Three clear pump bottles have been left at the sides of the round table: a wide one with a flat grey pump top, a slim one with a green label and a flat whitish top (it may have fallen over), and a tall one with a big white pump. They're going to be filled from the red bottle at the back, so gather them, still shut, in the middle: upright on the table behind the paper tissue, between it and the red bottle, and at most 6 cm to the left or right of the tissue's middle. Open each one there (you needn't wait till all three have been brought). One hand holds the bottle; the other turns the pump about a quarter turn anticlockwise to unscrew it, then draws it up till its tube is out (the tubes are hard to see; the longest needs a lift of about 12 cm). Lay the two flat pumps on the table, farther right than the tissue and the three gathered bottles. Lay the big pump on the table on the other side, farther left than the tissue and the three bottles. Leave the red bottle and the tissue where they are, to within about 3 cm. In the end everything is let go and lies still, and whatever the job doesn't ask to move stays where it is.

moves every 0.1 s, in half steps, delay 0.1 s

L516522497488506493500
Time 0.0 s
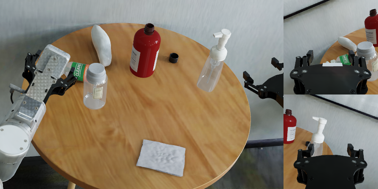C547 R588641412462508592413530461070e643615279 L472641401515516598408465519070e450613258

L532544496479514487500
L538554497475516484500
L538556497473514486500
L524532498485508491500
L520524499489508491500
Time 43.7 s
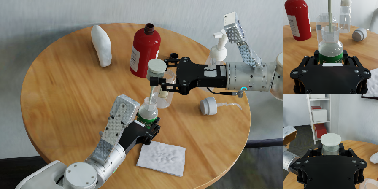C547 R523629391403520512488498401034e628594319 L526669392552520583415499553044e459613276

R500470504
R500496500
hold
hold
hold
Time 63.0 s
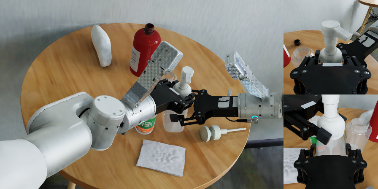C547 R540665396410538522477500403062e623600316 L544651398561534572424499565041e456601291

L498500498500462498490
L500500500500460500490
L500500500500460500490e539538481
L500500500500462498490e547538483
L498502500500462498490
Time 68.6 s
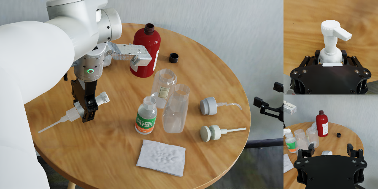C547 R586640390436524573425500434069e668585282 L487673393488599509452486587041e470573316

L500516500
L502516498498500502490
L504516498
L506516498
L504514496
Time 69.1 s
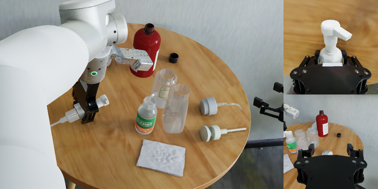C547 R586640390436524573425500434069e668586282 L486675393486599509452486587041e474575317

L504510494
L504506496
L504504496
L504504496
L504504496
L504504496
L504504496
L504504496
L502504498
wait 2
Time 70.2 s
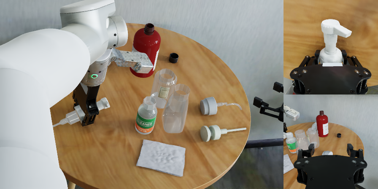C547 R586640390436524573425500434069e668586282 L487676393486599508453486587041e475575317

hold
hold
L502500498500502500524
L502500498500502500524
L500498500500500500521
L494496502500498500506
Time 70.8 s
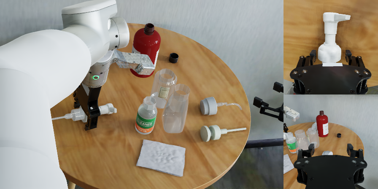C547 R586640390436524573425500434069e668586282 L488677392487599508454487588063e473574317

L496464502
L500430500
L494398502506502494500
L488386493509502489500
L475382488511502483500
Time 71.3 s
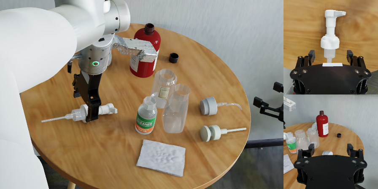C547 R586640390436524573425500434069e668586282 L486661390490599509453487587064e463567315

L477384486513504479500
L482428493511502487500
L494470502506500496500
L504494500
L500494504
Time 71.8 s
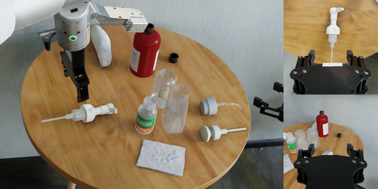C547 R586640390436524573425500434069e668586282 L483647388499599515453486587064e448558308

L500494504
L500494504
L500494504
L500494504
L500494504
L498496504
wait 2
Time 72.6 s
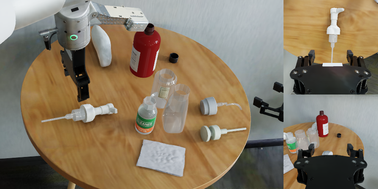C547 R586640390436524573425500434069e668586282 L483646388499599515453486587064e448558308

hold
hold
hold
hold
hold
